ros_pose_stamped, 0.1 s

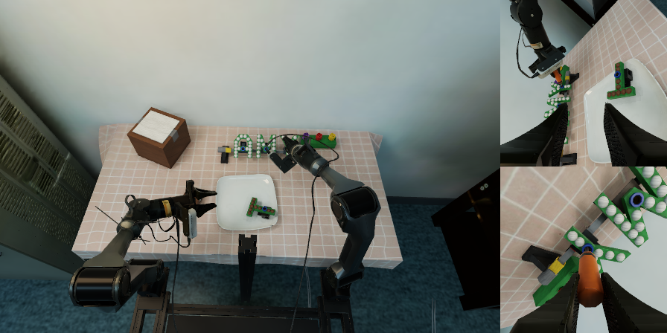R 458 -178 136, 65 1 -76, 54 69 48, 20. L 205 109 208, 38 -87 -32, -64 0 -77, 34. Camera -190 -1 1019, 54 -1 -84, 1 -100 2
right_pose: {position: {x: 0.4583, y: -0.1779, z: 0.1359}, orientation: {x: 0.368, y: 0.862, z: 0.142, w: 0.317}}
right_gripper: {position: 0.0197}
left_pose: {position: {x: 0.2048, y: 0.1094, z: 0.2079}, orientation: {x: 0.402, y: -0.706, z: 0.580, w: 0.059}}
left_gripper: {position: 0.0340}

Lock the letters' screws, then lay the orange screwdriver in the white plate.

right_pose: {position: {x: 0.4571, y: -0.1817, z: 0.1350}, orientation: {x: 0.369, y: 0.863, z: 0.132, w: 0.318}}
right_gripper: {position: 0.0000}
left_pose: {position: {x: 0.2050, y: 0.1093, z: 0.2082}, orientation: {x: 0.403, y: -0.705, z: 0.580, w: 0.060}}
left_gripper: {position: 0.0346}
